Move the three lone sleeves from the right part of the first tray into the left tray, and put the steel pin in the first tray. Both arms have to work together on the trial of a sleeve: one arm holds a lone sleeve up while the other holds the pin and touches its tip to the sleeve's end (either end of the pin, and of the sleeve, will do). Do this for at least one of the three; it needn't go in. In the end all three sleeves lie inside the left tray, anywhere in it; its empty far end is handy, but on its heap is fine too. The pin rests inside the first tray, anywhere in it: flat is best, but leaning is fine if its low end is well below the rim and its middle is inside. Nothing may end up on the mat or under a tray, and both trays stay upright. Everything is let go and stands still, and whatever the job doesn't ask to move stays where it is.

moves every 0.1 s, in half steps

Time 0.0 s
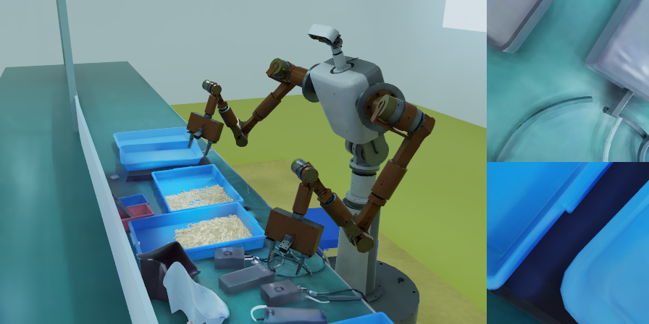C520 R445683782469595490416478549084e494682830 L527701567476596489415484550084e591695600

R493504495501496498460 L499492508500504500460
R488508487501490496460 L499484521498510499460
R472512479505480491460 L494464545497524501471
R460518470509470488476 L491450565497534501487
R453518466509468488490 L486444591497544503495
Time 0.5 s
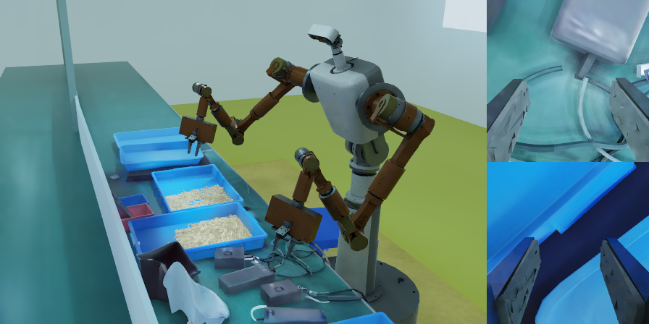C520 R438686778478597490407482533028e489679828 L525692578472596493426483565037e586694602

R451520465509468488500 L483444611496552505500
R449520466511466487500 L482462625496554505500
R450520467511466487500 L481476632497554503500
R449518464509466488500 L482492636497554503500e491496576
R449518464509466488500 L481500638496552505500
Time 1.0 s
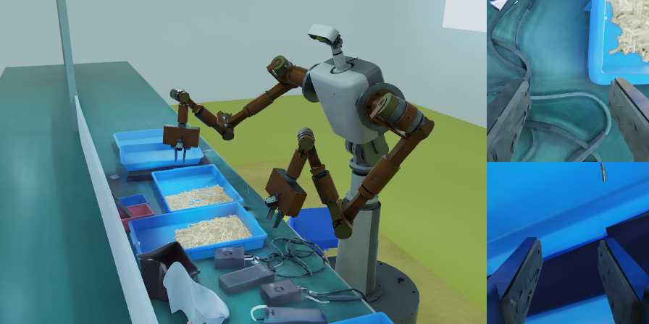C520 R424692770491599495400491502026e477671822 L520684611467594506467483593037e579691616

R453518466509468488500 L484506635497552503500
R454518468509470488500 L484506637497552503500e501498515
R467510475505478491500 L483506634494552504500e494496500
R479504482505486493500e484488462 L484506630494554504500
R492502488501494496500e497500469 L483504632494552504500
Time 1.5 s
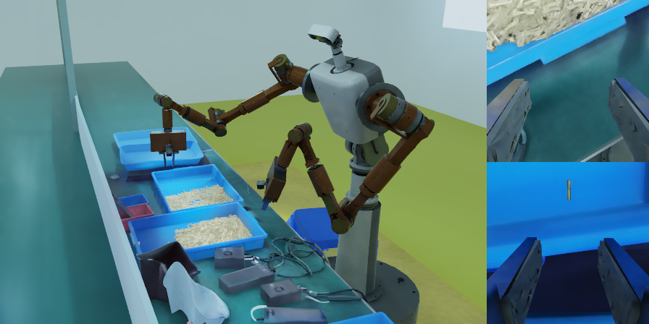C520 R415695766499600500402499482026e469664815 L515686646468593519515486598037e579690621

R502500490 L484504635494552504500e466484500
R505500493 L483506634496552505500e454478487
R502500494 L483506628494552504500
R502500494 L482504630494552504500
R502500494e506508483 L483504634496552505500e435460510
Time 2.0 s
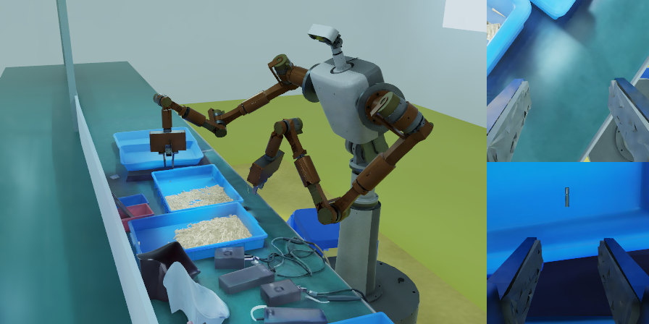C520 R414695765499600499402499482026e469665813 L510686682476592530560490580037e568684625

R501500496e507508481 L483506632496552505500e425452502
R501500496 L482508625493552506500
L480510629493552506500
L483512632493552506500e427432535
L482516630493550506500e426424534
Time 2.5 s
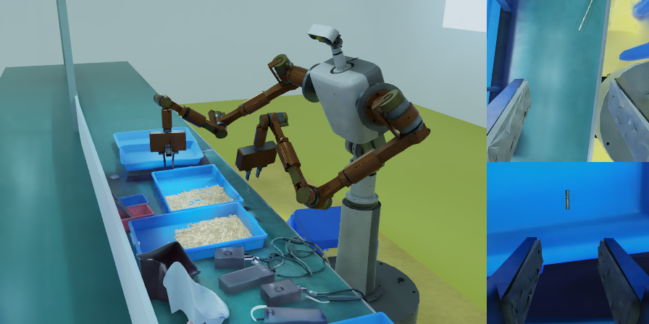C520 R415695765500600499402499482026e470666811 L505689717487592537590495543037e551670631

L480520625493550506500
Re508508484 L484520607494544504500
Re509508482 L488518591496536505500e437408528
L489514558496524505500e445422512
L489510530497514503500
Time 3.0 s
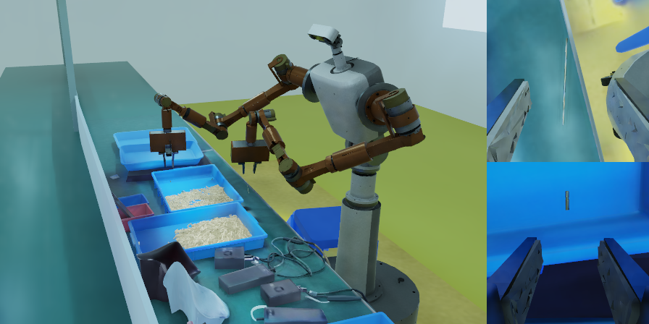C520 R415695765500600499402500481026e471666809 L502693740496593538599499511037e537651639

L494508511496506500500
L499504502e489484500
L500504496
L498504495
L500506496
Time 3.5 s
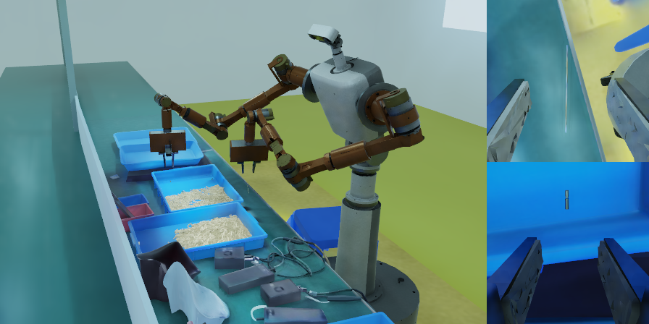C520 R414695765500600499402499482026e471667809 L502693742497593537600499509037e535648640

L499506497
hold
hold
hold
hold
R503514497502498501489 L503510499494502500475
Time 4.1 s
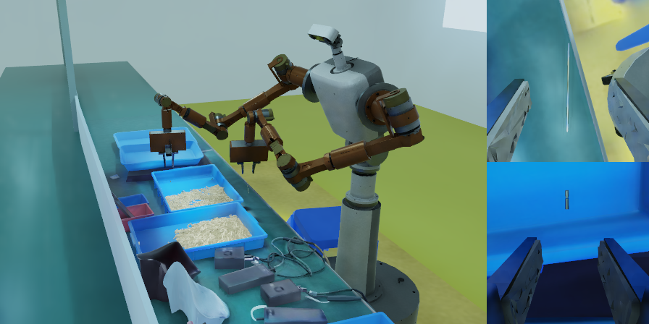C520 R415695765500600500402500481023e471667809 L502694741497593536600500509029e535646641

R504528495502498501489 L503520499487502500475
R505540493500498500495 L502532501481504499492e466424517
R505548491 L498542499477504500500e454380528
R505544491 L494540498485502501500
R503538492501498498500 L491536497
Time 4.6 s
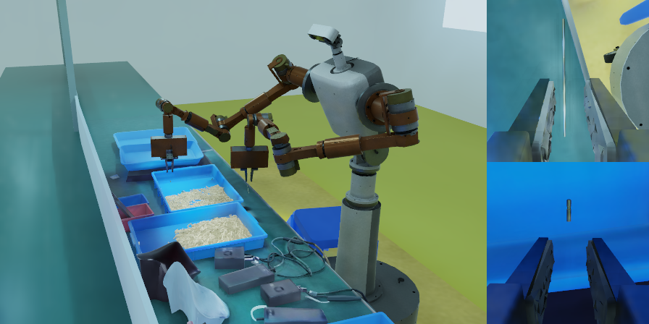C520 R415701764499600500402498481015e474669809 L503703741498598522600500507013e529631645

R500538494e516516485 L496536499
R500536494e518516485 L498532499
R501536492 L498516499
R502536494
R500500500500500500500
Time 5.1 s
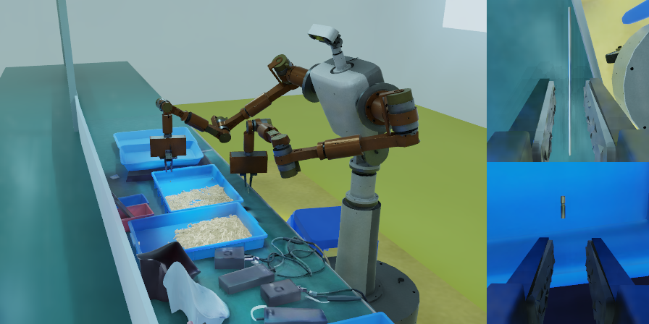C520 R414700764498600500402498480015e474670808 L502708741498598522600500507013e529632646

R500500500500500500500
R514548486
R502510494
R524550481501496492500
R505512493e502502501
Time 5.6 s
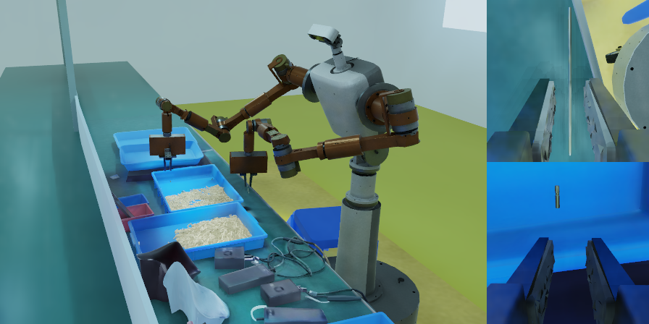C520 R413700765497600500402497480015e474669808 L502708741498598522600500507013e529632646

R527544480501498492500e513514499
R507510492
R531546475499496491500e515516495
R508512490e503502503
R536550471500496489500e517516495
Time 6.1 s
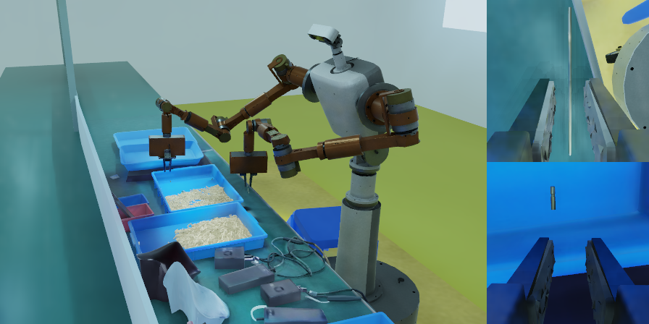C520 R412700766496600500402496480014e474670808 L502708741498598522600500507013e529632646

R507510492
R535544475500498489500e515516493
R510510491e503504503
R544552467499496487500e518518492
R512512490
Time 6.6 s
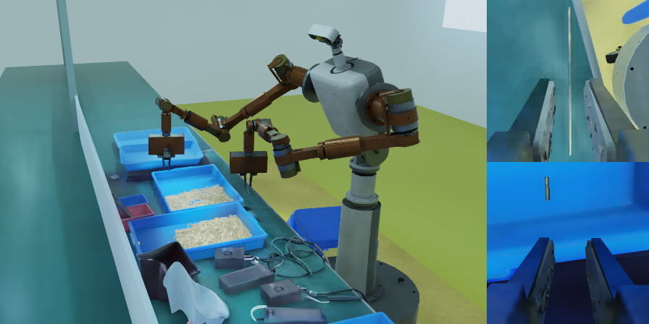C520 R411700766496600500402496480014e474669808 L502708741498598522600500507013e529632646

R540544472498496489500e515516493
R510512489e502502501
R545550470499498487500e517518494
R512510492
R542544473500498487500e515516493
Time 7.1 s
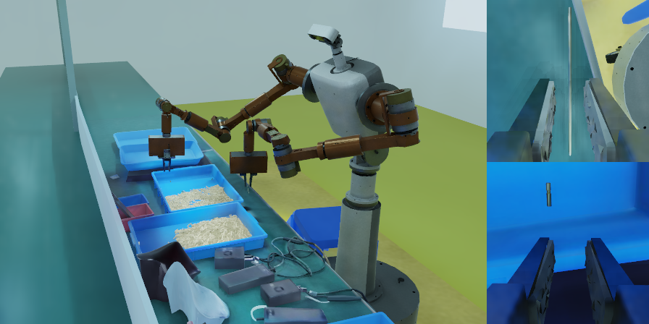C520 R411699767495600500402495481014e474670808 L502708741498598522600500507013e529632646

R512512490e501502503
R551552466499496485500e518518492
R514510490
R545544472499498487500e518518492
R512512490e504504501
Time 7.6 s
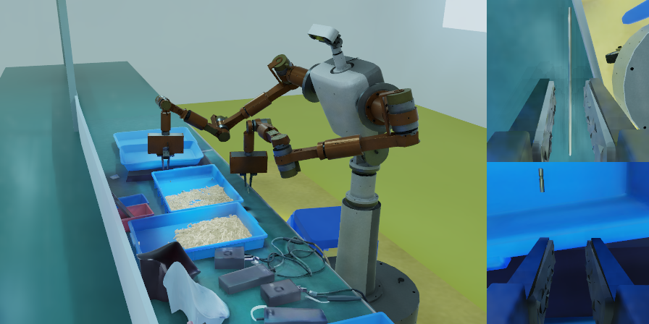C520 R411699766495600500402495481014e473669808 L502708741498598522600500507013e529632646

R548548467499498487500e517518494
R514510490
R545544472499496487500e517516494
R512512490e501502503
R548548469499496485500e517516495
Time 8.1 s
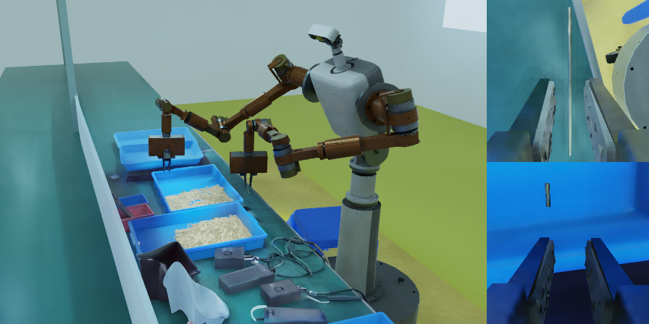C520 R411699766494600500402495481014e474669808 L502708741498598522600500507013e529632646

R514510492e504504500
R550550467499496485500e518518492
R514512490
R542544473499498487500e516516491
R512510490e502502501
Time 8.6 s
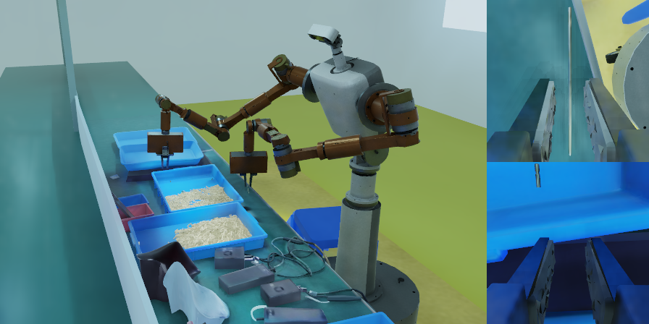C520 R410699767495600500402495481014e473669809 L502708741498598522600500507013e529632646

R551554466499496485500e521520491
R515514488
R543544471499496487500e516516491
R514512490e504504501
R552552464499496485500e519520490
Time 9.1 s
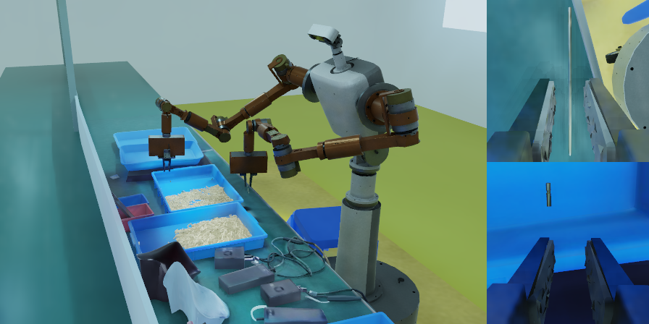C520 R411700766495600500402495480014e474669808 L502708741498598522600500507013e529632646

R515512488
R543544471499498487500e516516491
R512510490e501502503
R548550467499498485500e517516494
R514512490
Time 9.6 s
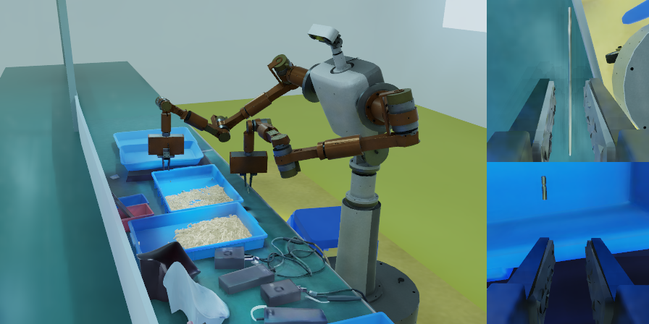C520 R411700766495600500402495480014e474669808 L502708741498598522600500507013e529632646

R543544471499498487500e515516493
R512510490e503502503
R545546470499496487500e517516495
R512510492e504504500
R548548469499496487500e517518494
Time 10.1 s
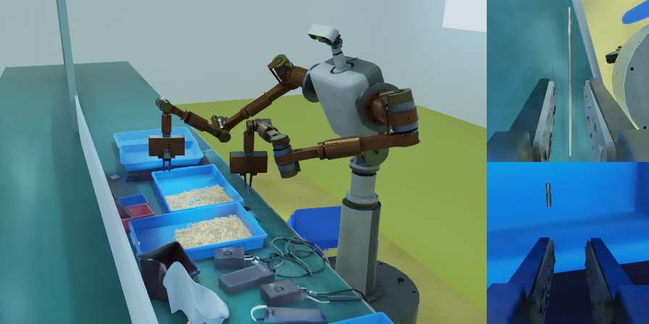C520 R411700766495600500402495480014e474669808 L502708741498598522600500507013e529632646

R514512490
R542544473499498487500e515516493
R512510490e502502501
R551552466499496485500e518518492
R517514489
